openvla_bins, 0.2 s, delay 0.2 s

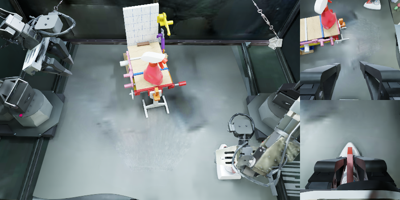R 272 181 780, 0 4 100, 100 -3 1, 10. L -233 -94 648, 61 43 66, -1 84 -54, 34. Camera 810, -1 -54 -84

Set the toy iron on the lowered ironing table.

124 105 106 128 128 128 0 128 128 128 128 128 128 146
